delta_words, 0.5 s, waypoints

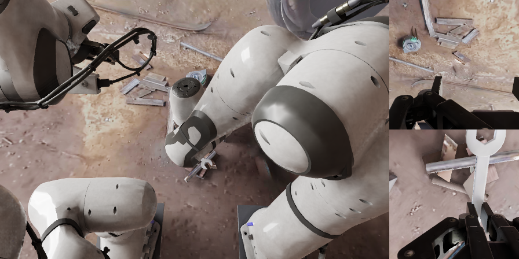R -26 875 382, 1 100 -1, -81 0 -59, 14. L -257 526 465, 3 88 47, -100 0 6, 89. Camera 969, -2 89 46, 100 2 0

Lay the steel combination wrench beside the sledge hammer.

R left 1 up 3 tipaway 1 tipleft 1 close 14
